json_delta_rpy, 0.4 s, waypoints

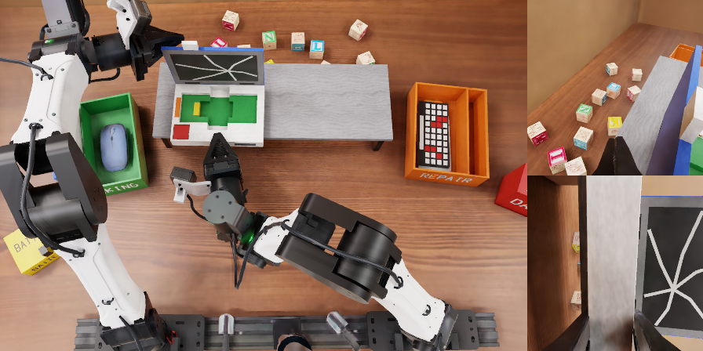R 356 122 102, 98 16 -10, 10 1 99, 26. L 509 188 221, 36 -91 -23, -92 -38 7, 0. Camera 24 27 902, 31 1 -95, -2 -100 -2

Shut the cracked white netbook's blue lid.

{"right": {"position": {"x": -2.0, "y": 0.2, "z": -0.2}, "rotation": {"roll": -0.2, "pitch": 0.1, "yaw": 0.1}, "grip": 0.00}, "left": {"position": {"x": -46.2, "y": 5.5, "z": 0.2}, "rotation": {"roll": 6.7, "pitch": -0.1, "yaw": -1.1}}}
